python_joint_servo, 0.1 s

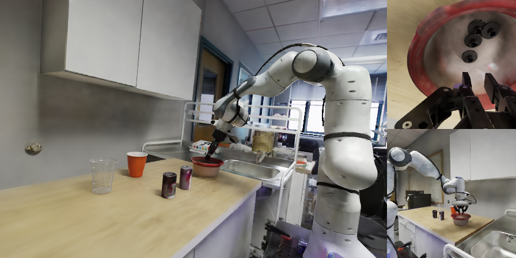R joints 6 4 -29 -126 30 140 -73, 568 -179 253, 33 19 -92, -50 87 0, 25. Camera 85 741 464, 54 -84 -6, -83 -54 9
arm.servo_j([0.111, 0.066, -0.501, -2.202, 0.524, 2.449, -1.278])
arm.gripper.move(0.025)

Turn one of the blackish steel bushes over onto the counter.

arm.servo_j([0.126, 0.133, -0.485, -2.196, 0.552, 2.499, -1.284])
arm.gripper.move(0.026)
